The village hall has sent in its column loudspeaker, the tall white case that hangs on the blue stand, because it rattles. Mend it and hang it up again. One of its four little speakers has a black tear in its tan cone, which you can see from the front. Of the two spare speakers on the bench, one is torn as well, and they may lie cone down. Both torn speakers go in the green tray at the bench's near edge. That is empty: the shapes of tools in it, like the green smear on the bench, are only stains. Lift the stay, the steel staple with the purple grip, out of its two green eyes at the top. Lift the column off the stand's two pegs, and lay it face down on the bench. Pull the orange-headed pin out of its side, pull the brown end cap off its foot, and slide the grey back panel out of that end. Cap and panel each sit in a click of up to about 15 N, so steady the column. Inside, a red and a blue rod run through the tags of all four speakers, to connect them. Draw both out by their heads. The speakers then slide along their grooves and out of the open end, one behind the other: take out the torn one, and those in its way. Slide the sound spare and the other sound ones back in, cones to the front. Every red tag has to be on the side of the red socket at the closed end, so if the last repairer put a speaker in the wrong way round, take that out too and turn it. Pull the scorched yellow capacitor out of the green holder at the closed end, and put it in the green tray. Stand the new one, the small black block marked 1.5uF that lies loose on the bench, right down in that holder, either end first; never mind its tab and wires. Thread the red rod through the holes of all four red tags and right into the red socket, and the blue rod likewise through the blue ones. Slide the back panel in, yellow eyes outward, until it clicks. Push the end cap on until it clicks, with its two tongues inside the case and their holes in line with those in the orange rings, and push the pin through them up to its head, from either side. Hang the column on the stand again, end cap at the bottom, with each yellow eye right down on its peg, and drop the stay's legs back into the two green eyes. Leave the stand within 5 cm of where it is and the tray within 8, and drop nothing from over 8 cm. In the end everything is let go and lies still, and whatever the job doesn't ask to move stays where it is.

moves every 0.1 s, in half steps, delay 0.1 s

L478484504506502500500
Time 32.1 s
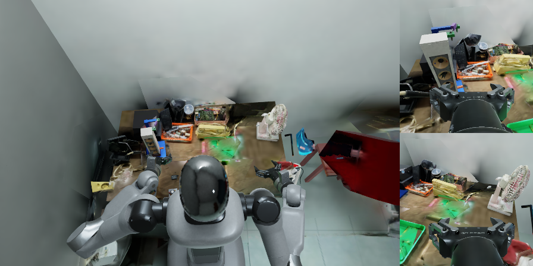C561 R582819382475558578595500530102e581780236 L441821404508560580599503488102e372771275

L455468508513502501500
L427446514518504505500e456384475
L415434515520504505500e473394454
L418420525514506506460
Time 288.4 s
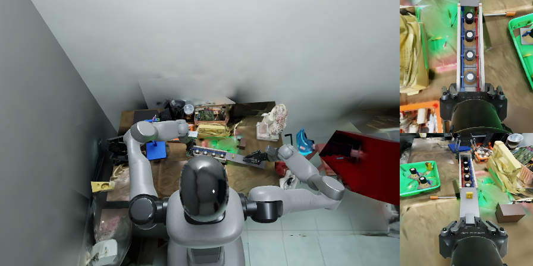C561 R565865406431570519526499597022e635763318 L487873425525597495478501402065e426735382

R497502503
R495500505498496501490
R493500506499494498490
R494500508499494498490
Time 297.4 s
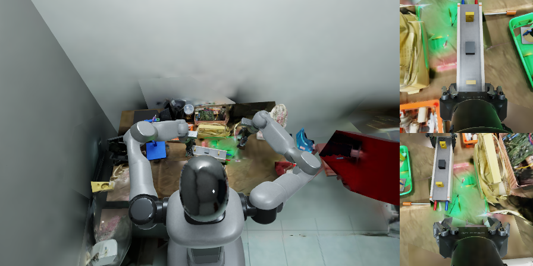C561 R559857436468594507521500598090e618767350 L487874426525597495479501402065e426735382

R527510507498500492500 L507500494
R522508506 L507500494
R518506505499500496500 L507500496
R518508503 L507500496
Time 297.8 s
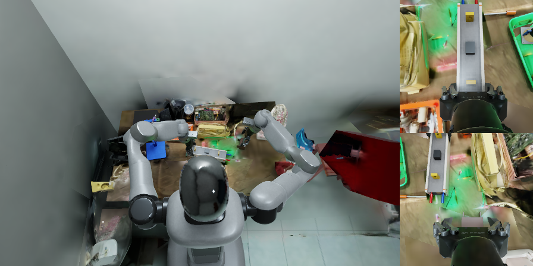C561 R564859437471596506521500598090e618767352 L487874426525597495479501402065e426735382

R512504505499500496500 L507500494
R514506505 L505500496
R511504503 L505500496
R513506503499500496500 L505500496
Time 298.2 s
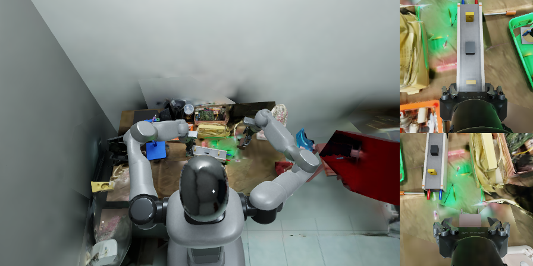C561 R566860438473596506521500598090e617767352 L487874426525597495478501402065e426735382

R513504501 L505500496
R504500501 L505500496
L505500496
L505500496
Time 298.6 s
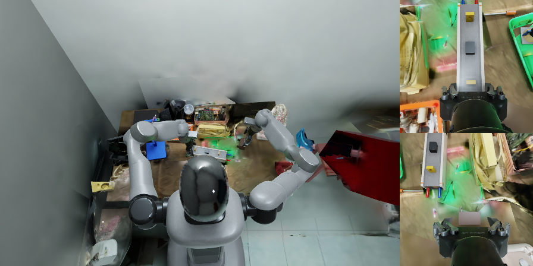C561 R567860438474597505521500598090e617767353 L487874426525597495478501402065e426735382

L505500496
L505500496
L505500496
L505500496
L505500496
L505500496
L505500496
L505500496
L505500496
L505500496
R502520499 L505500496
R502538499498496501500 L505500496
R503548495 L505500496
R503542495 L505500496
R501534498 L505500496
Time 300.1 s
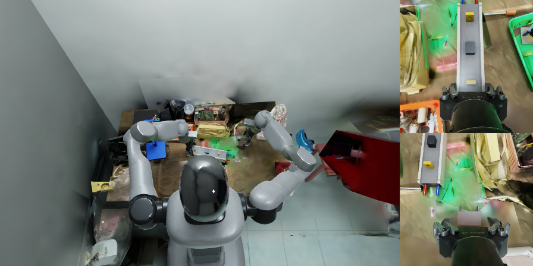C561 R568867438474597504519501598090e615769354 L487874426525597495478501402065e426735382

R499524498 L505500496
R499520498 L505500496
R501518498 L505500496
R501518498 L505500496
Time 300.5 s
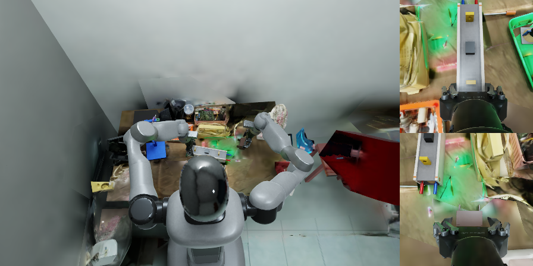C561 R568871438474597504519501598090e613770354 L487874426525597495478501402065e426735382

R499516498 L505500496
R499516498 L505500496
R499516498 L505500496
R499514498 L505500496
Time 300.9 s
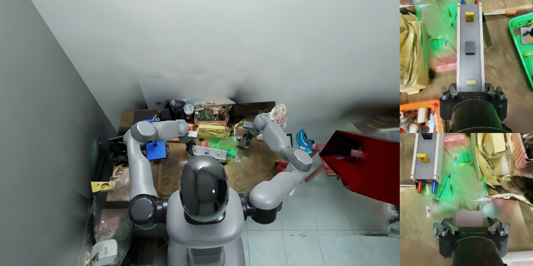C561 R568873438474597504519501598090e612771355 L487874426525597495478501402065e426735382

R499510496 L505500496
R499506496 L505500496
R499504498500500500460 L505500496
R499502498502500499460 L505500496
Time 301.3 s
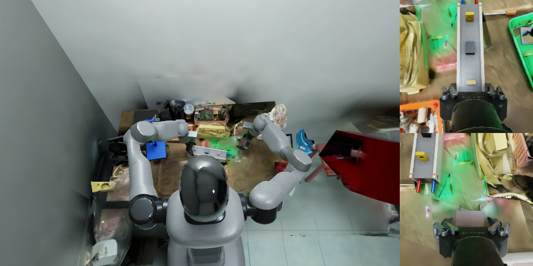C561 R568874438474597504519501598081e612772355 L487874426525597495478501402065e426735382

R499502498500500500460 L505500496
R501502498500500500460 L505500496
R502500499500500500460 L505500496
R502500499500500500460 L505500496
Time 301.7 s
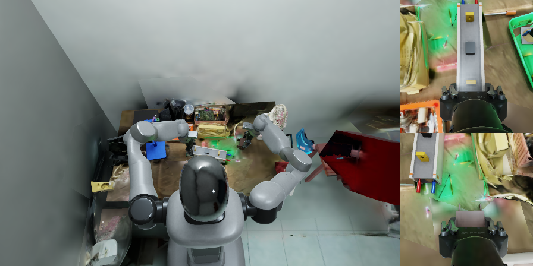C561 R567874438474597504519501598065e613772354 L487874426525597495478501402065e426735382

L505500496
L505500496
L505500496
L505500496
L505500496
L505500496
L505500496
L505500496
L505500496
L505500496
L505500496
L505500496
L505500496
R498488494 L505500496
R494476487 L505500496
R482476466 L505500496
R469482446 L505500496
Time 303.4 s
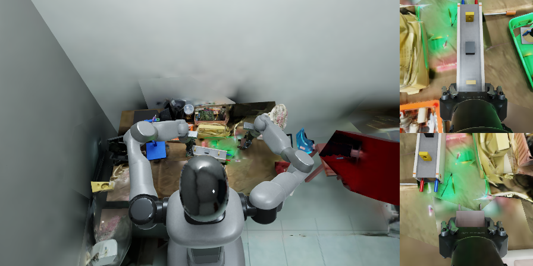C561 R567872435475597504520501598065e616771351 L487874426525597495478501402065e426735382

R465488433501500502490 L505500496
R464488431 L505500496
R465488435 L505500496
R477490461 L505500496
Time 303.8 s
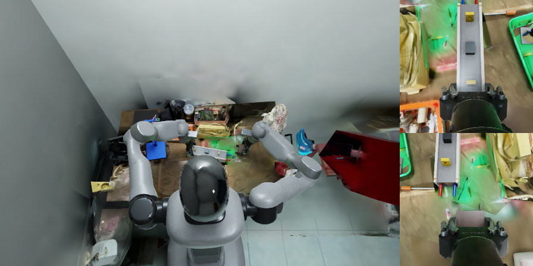C561 R562871421475597504520501598065e621770344 L487874426525597495478501402065e426735382

R479490468501500502490 L505500496
R481490470 L505500496
R478492465 L505500496
R480492474 L505500496
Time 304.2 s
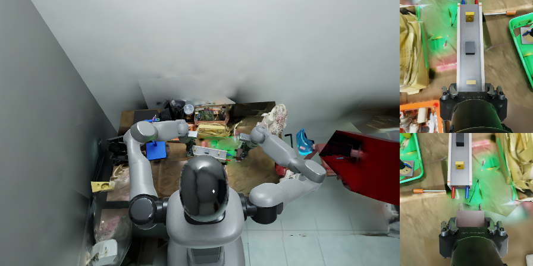C561 R559870414475597504521501598065e624769340 L487874426525597495478501402065e426735382

R487494485 L505500496
R485494492 L505500496
R482494497 L505500496
R481494499 L505500496
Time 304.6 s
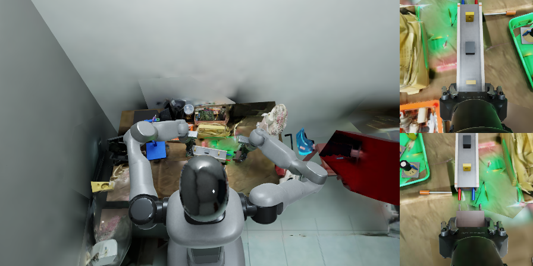C561 R557869411475597504521501598065e625769338 L487874426525597495478501402065e426735382

R481496499 L505500496
R479496498 L505500496
R479496498 L505500496
R479496500 L505500496
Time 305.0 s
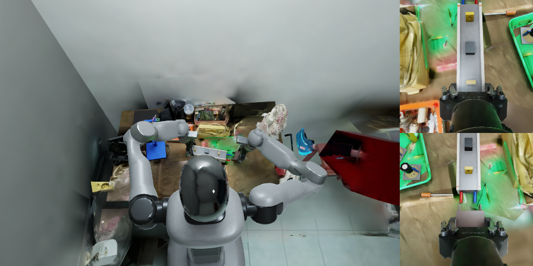C561 R555869411475597504521501598065e625770338 L487874426525597495478501402065e426735382

R485496500 L505500496
R490496501 L505500496
R492498502 L505500496
R494498502 L505500496
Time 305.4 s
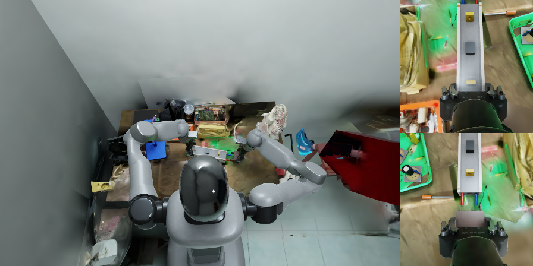C561 R553869411474597504521501598065e624770338 L487874426525597495478501402065e426735382

R494498502 L505500496
R494498502 L505500496
R496498501 L505500496
R497498503 L505500496
L505500496
L505500496
L505500496
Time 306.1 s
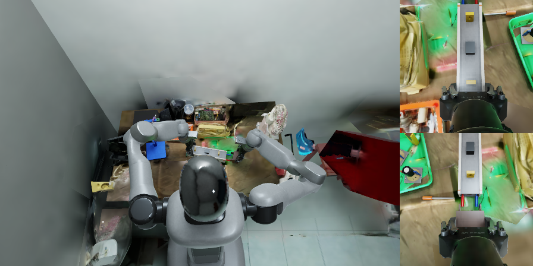C561 R553869411474596504520501598065e624771339 L487874426525597495478501402065e426735382

L505500496
L505500496
R498508501500502500490 L505500496
R494516502 L505500496
R489522499 L505500496
R485524500 L505500496
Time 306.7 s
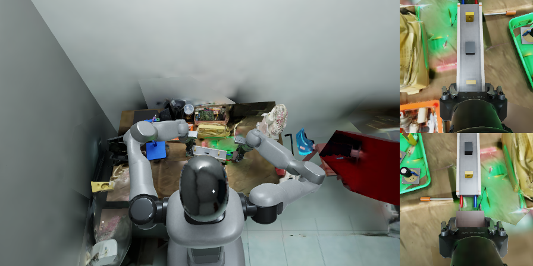C561 R552870412474596505521500598065e623772339 L487874426525597495478501402065e426735382

R481526499 L505500496
R500500500500500500490 L505500496
R500500500 L505500496
R509496495 L505500496
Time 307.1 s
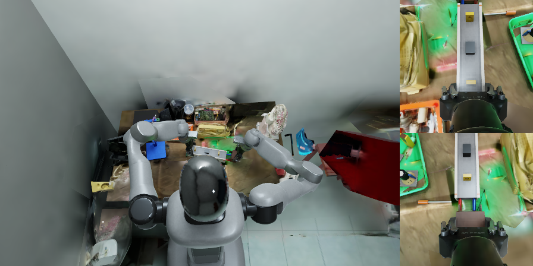C561 R551871413473596506522500598065e622772340 L487874426525597495479501402065e426735382

R508498498 L505500496
R508500498 L505500496
R501500498 L505500496
R501500498 L505500496
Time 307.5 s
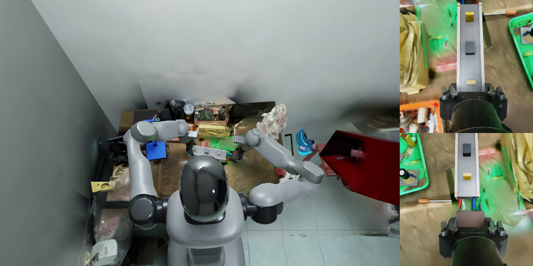C561 R551870413473596506522500598065e623772339 L487874426525597495479501402065e426735382

R502508493 L505500496
R503516489498500499490 L505500496
R506514486 L505500496
R507508488499500496490 L505500496
R509500487 L505500496
R511494489 L505500496
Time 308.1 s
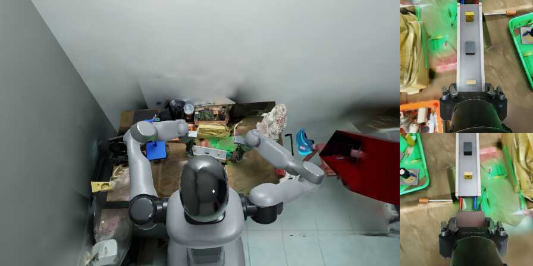C561 R552871412474596506522500598065e623772339 L487874426525597495479501402065e426735382

R512486492 L505500496
R511482495 L505500496
R506486498 L505500496
R502494499 L505500496
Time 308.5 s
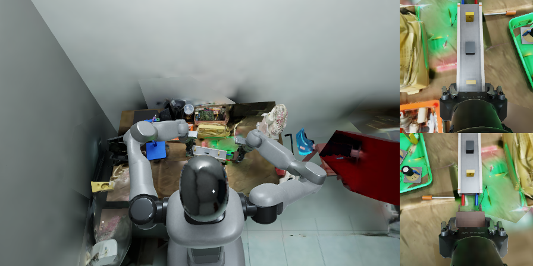C561 R554869410475597505522500598065e624770338 L487874426525597495479501402065e426735382

L505500496
L505500496
L505500496
L505500496
L505500496
L505500496
L505500496
L505500496
L505500496
L505500496
L505500496
R498504501498498494490 L505500496
R494508502496498487490 L505500496
R488512503497498490490 L505500496
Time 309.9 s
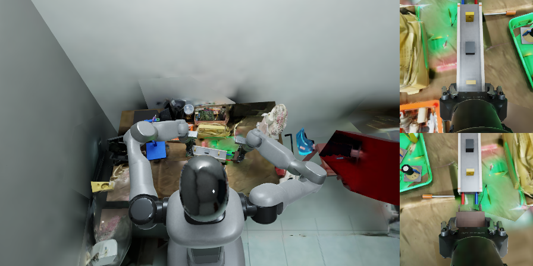C561 R554869410479598503521501598065e624768341 L487874426525597495479501402065e426735382

R493514504498500494490 L505500496
R501516504500500494490e497444549 L505500496
R503516503e496462537 L505500496
R497514505 L505500496
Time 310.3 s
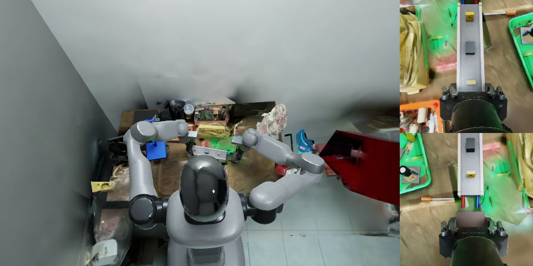C561 R552871411481598503521501598065e623763348 L487874426525597495479501402065e426735382

R488516503 L505500496
R485512504 L505500496
R488512501 L505500496
R488510501 L505500496
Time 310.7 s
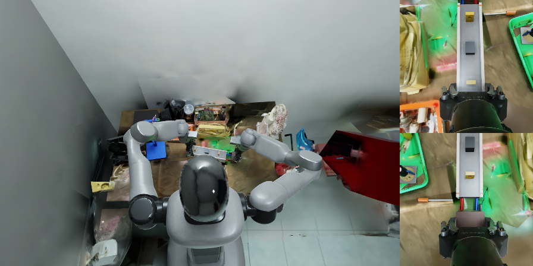C561 R550873412481598503521501598065e621762351 L487874426525597495479501402065e426735382

R488508501 L505500496
R489504505 L505500496
R490504503 L505500496
R495504504 L505500496
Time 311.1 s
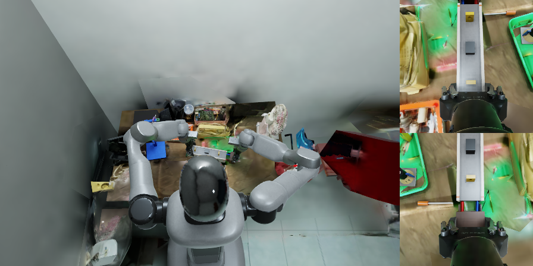C561 R548874412481598503521501598065e620761353 L487874426525597495479501402065e426735382

R499504502 L505500496
L505500496
L505500496
L505500496
L505500496
L505500496
L505500496
L505500496
L505500496
L505500496
L505500496
L505500496
R492500500 L505500496
R484500502 L505500496
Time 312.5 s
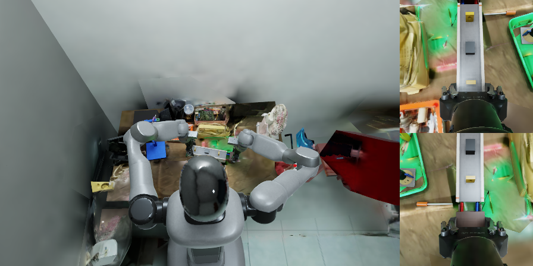C561 R547875412481598503521501598065e619760355 L487874426525597495479501402065e426735382

R480500503 L505500496
R483500505 L505500496
R483498505 L505500496
R488498503 L505500496
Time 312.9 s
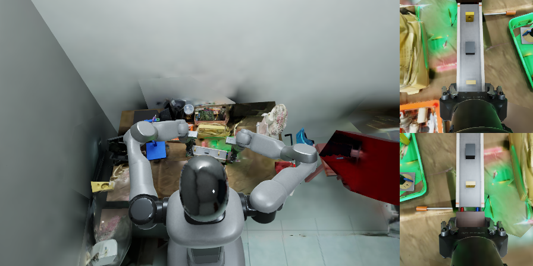C561 R544875413482598503521501598065e617758358 L487874426525597495478501402065e426735382

R486498502 L505500496
R482498503e488486518 L505500496
R478498504e485486521 L505500496
R479498506 L505500496
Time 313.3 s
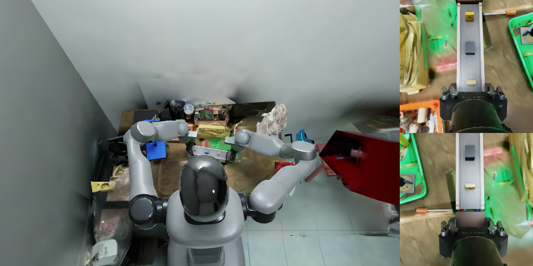C561 R542875413482598503521501598065e616756360 L487874426525597495478501402065e426735382

R487498504 L505500496
R487498504 L505500496
R487498504e492494510 L505500496
R487498504e494492510 L505500496
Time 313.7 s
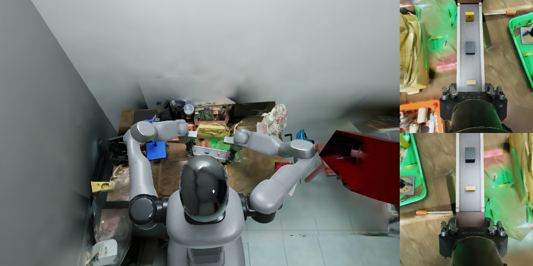C561 R542875413483598503521501598065e615755362 L487874426525597495479501402065e426735382

R487498504 L505500496
R487498504 L505500496
R487498504 L505500496
R486498502 L505500496
R486498502 L505500496
R488498503 L505500496
R488498503 L505500496
R487498504 L505500496
R487498504 L505500496
R487498504 L505500496
R486498502501498502521 L505500496
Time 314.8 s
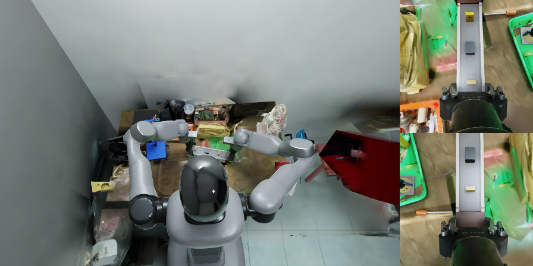C561 R542875413483598502521501598065e614754363 L487874426525597495479501402065e426735382

R486498502501498502521 L505500496
R490498503501500502518 L505500496
R500498500501502502506 L505500496
L505500496
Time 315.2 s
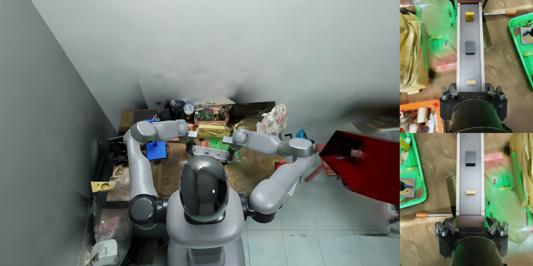C561 R540875414482598503521501598085e614754363 L487874426525597495479501402065e426735382

L505500496
L505500496
R499476498 L505500496
R500450500 L505500496
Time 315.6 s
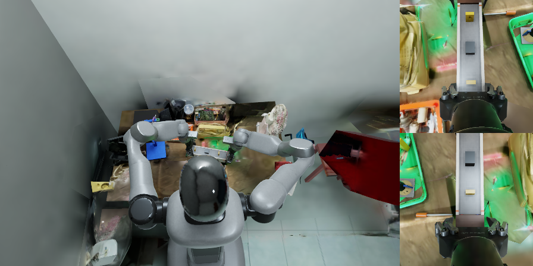C561 R540874413481598503521502598085e614750364 L487874426525597495479501402065e426735382

R499436496499510498500e495392535 L505500496
R501440489501522496500e484372540 L505500496
R505462480502528493500 L505500496
R503482472501532496500 L505500496
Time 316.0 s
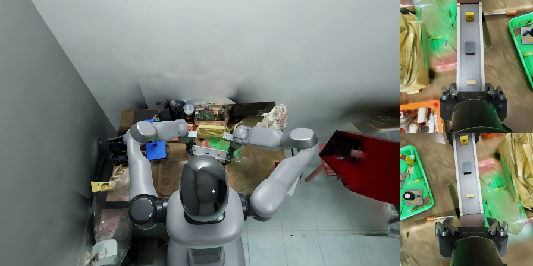C561 R539862412482598506537501593085e613735368 L487874426525597495479501402065e426735382

R499492465499534496500 L505500496
R496492470499534496500e493474506 L505500496
R494492471499534498460e497486503 L505500496
R493494473499534498460 L505500496
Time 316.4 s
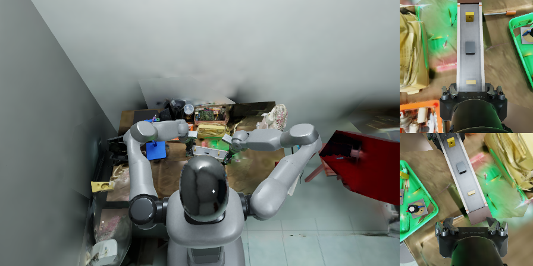C561 R538861406486599509560501580076e613730369 L487874426525597495479501402065e426735382

R492496471498536499460 L505500496
R490498472498536501474 L505500496
R490500472500536500486e490492509 L505500496
R491502469498536499494e483486515 L505500496
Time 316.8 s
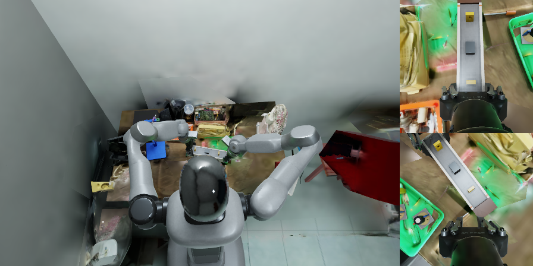C561 R537861400489599511580502560031e613731368 L487874426525597495479501402065e426735382

R494502471499534496500 L505500496
R493504473499536498500 L505500496
R489506468498536501500 L505500496
R488508470498536501500 L505500496
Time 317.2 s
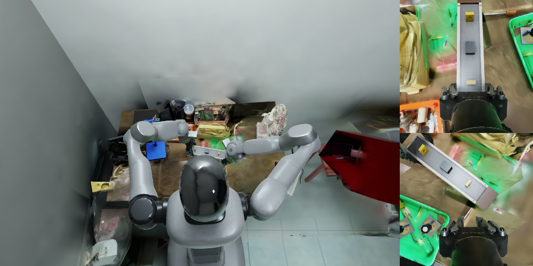C561 R536861395494599513593501536030e611732370 L487874426525597495479501402065e426735382

R490510470498536501500 L505500496
R490512470498536499500 L505500496
R489516468498536499500 L505500496
R488516470498534501500 L505500496
